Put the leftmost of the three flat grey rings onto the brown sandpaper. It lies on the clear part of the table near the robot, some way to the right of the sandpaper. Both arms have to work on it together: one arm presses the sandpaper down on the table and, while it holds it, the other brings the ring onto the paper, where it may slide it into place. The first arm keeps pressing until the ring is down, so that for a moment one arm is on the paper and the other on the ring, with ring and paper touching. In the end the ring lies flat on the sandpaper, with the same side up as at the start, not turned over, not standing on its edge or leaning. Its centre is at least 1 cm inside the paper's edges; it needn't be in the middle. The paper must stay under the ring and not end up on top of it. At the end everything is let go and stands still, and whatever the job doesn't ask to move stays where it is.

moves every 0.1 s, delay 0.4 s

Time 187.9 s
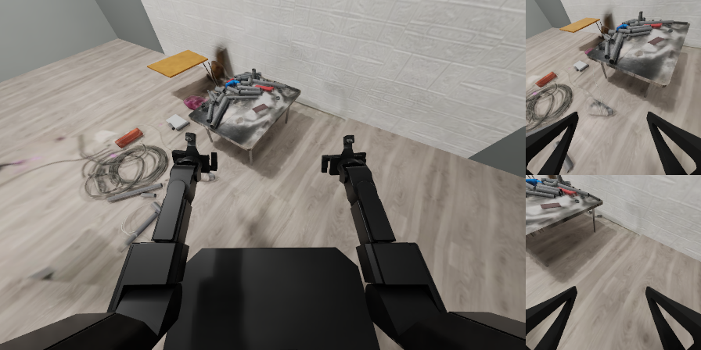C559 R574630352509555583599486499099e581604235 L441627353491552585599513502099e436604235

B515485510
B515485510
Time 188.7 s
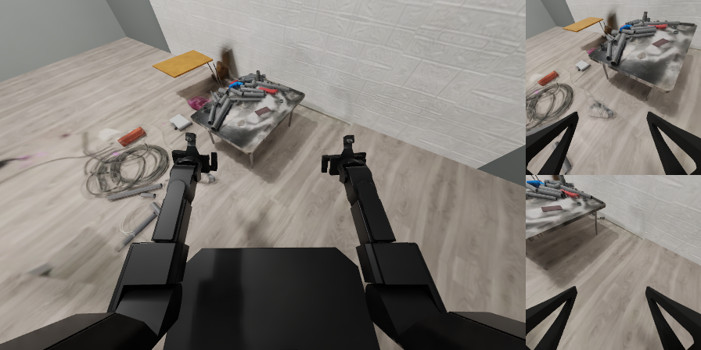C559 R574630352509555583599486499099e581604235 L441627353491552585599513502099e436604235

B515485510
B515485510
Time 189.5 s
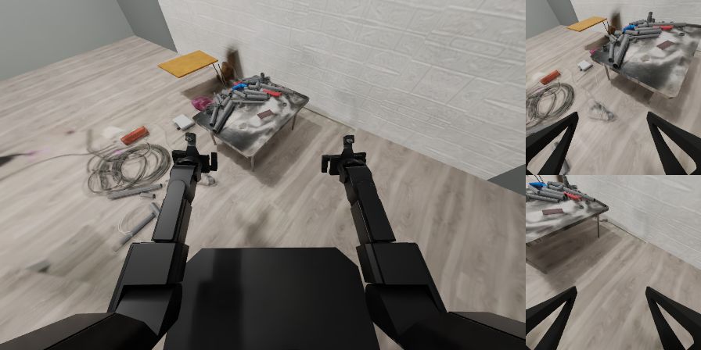C559 R574630352509555583599486499099e581604235 L441627353491552585599513502099e436604235

B515485510
B515485510
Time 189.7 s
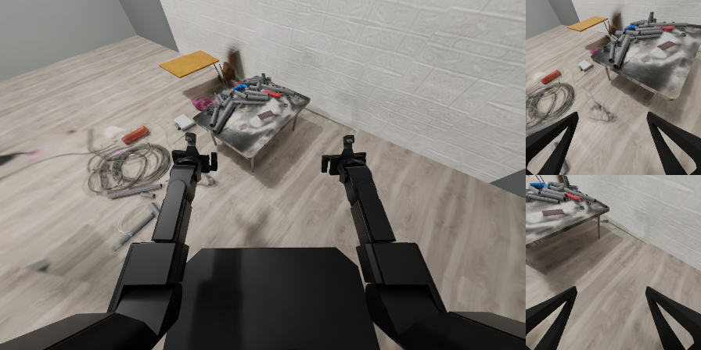C559 R574630352509555583599486499099e581604235 L441627353491552585599513502099e436604235

B515485510
B515485510
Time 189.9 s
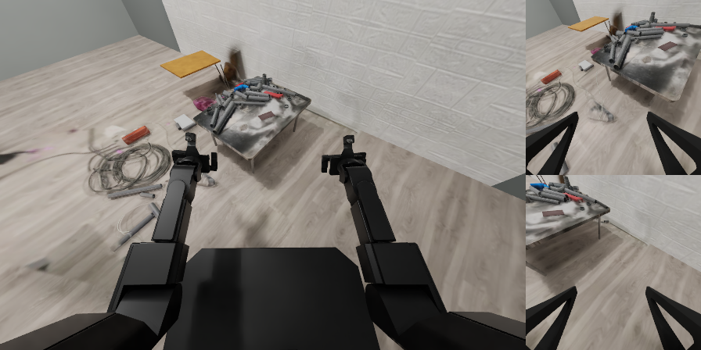C559 R574630352509555583599486499099e581604235 L441627353491552585599513502099e436604235

B515485510
B515486510
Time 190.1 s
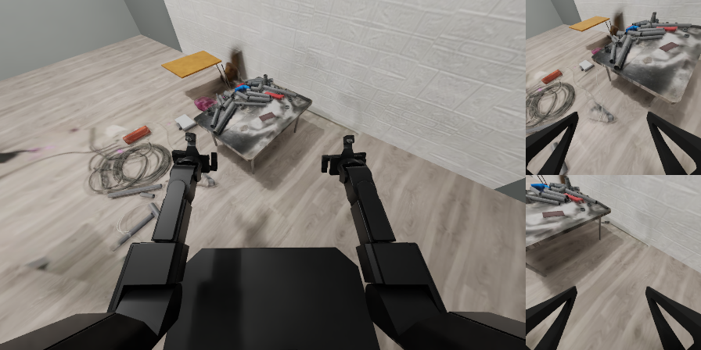C559 R574630352509555583599486499099e581604235 L441627353491552585599513502099e436604235

B515486510
B515486510
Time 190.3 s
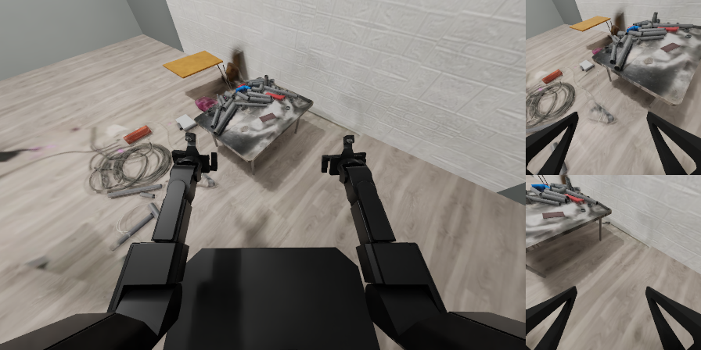C559 R574630352509555583599486499099e581604235 L441627353491552585599513502099e436604235

B514485510
B514485510
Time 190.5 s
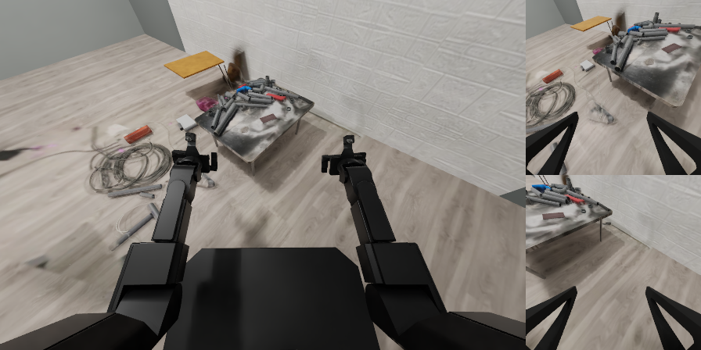C559 R574630352509555583599486499099e581604235 L441627353491552585599513502099e436604235

B514485510
B515485510
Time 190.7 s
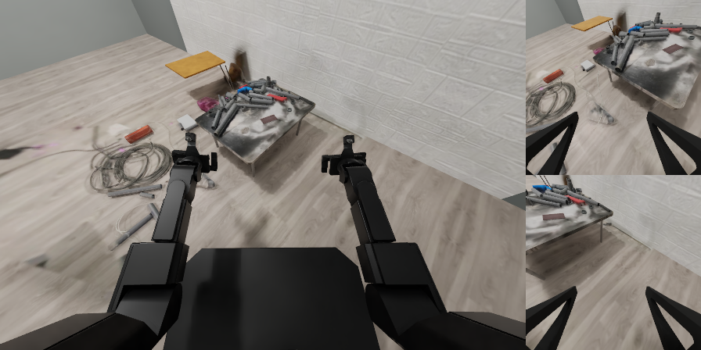C559 R574630352509555583599486499099e581604235 L441627353491552585599513502099e436604235

B515485510
B515485510
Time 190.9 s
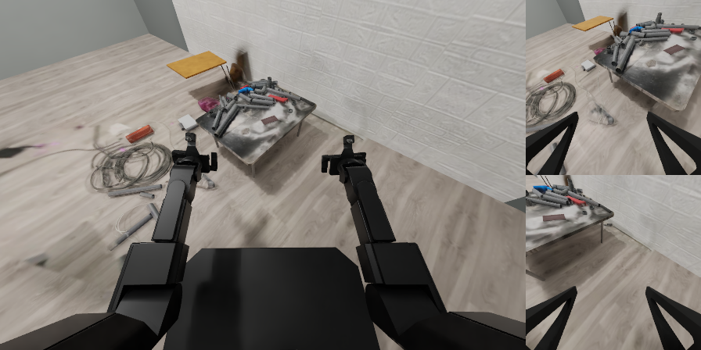C559 R574630352509555583599486499099e581604235 L441627353491552585599513502099e436604235

B515485510
B515485510
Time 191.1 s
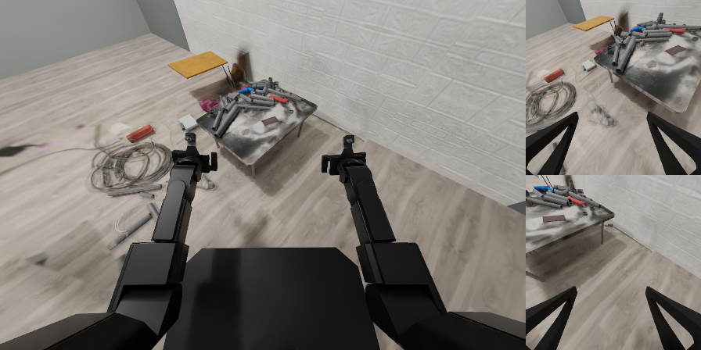C559 R574630352509555583599486499099e581604235 L441627353491552585599513502099e436604235

B515485510
B515485510
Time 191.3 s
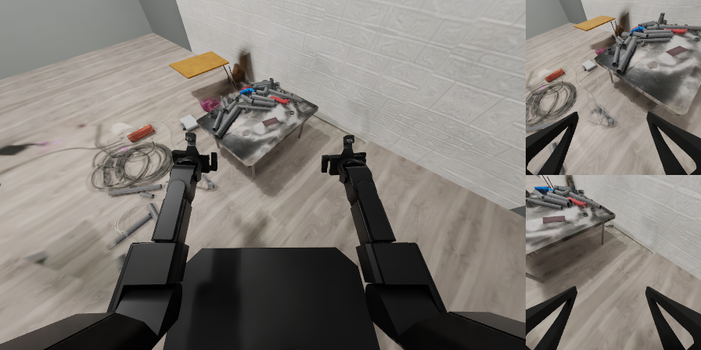C559 R574630352509555583599486499099e581604235 L441627353491552585599513502099e436604235

B515485510
B515485510
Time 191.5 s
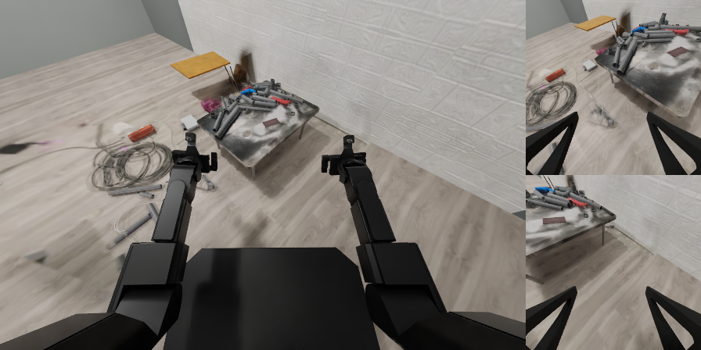C559 R574630352509555583599486499099e581604235 L441627353491552585599513502099e436604235

B515485510
B514485510
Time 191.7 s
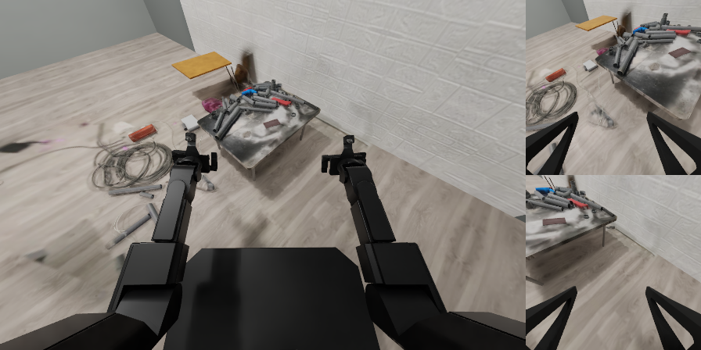C559 R574630352509555583599486499099e581604235 L441627353491552585599513502099e436604235

B514485510
B514485510
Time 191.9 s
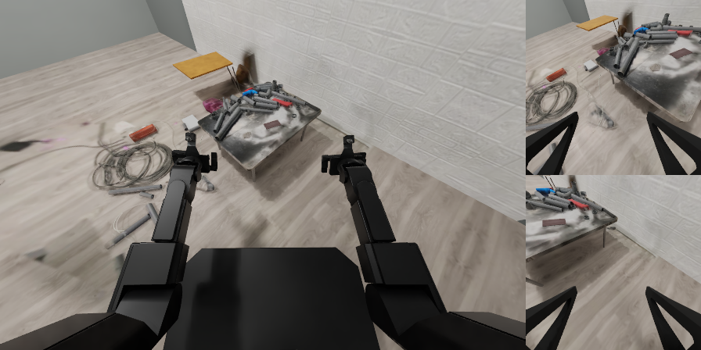C559 R574630352509555583599486499099e581604235 L441627353491552585599513502099e436604235

B515485510
B515485510
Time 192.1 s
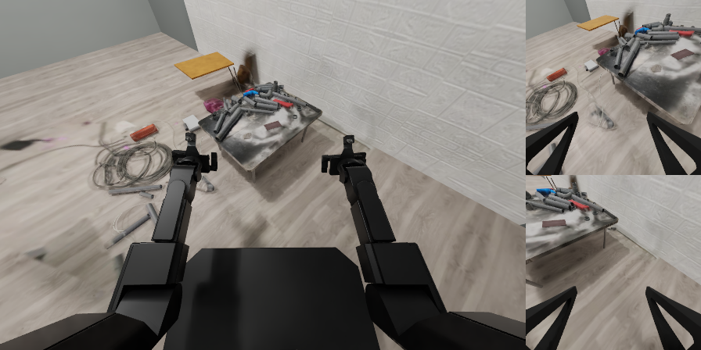C559 R574630352509555583599486499099e581604235 L441627353491552585599513502099e436604235

B515485510
B515485510
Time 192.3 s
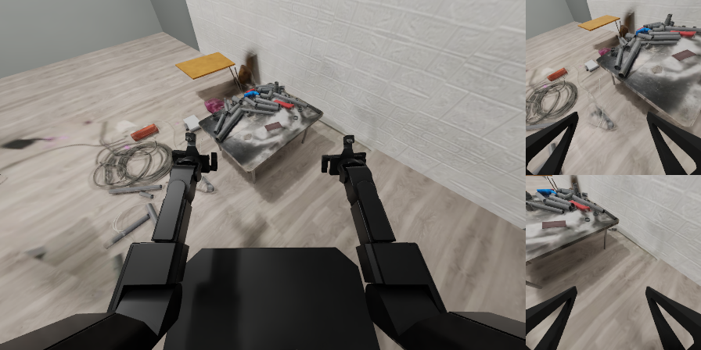C559 R574630352509555583599486499099e581604235 L441627353491552585599513502099e436604235

B515485510
B515485510
